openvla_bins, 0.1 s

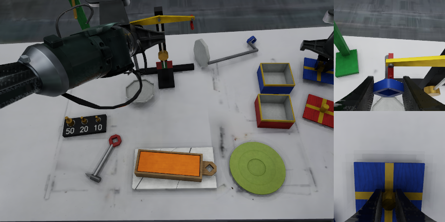R 437 -128 664, 13 37 92, 94 25 -23, 14. L -87 -162 523, -2 -36 93, 99 -11 -2, 31. Camera 569, -7 -52 -85

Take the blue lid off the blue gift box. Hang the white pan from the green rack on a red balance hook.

128 129 128 128 128 128 0 128 126 129 128 128 128 55
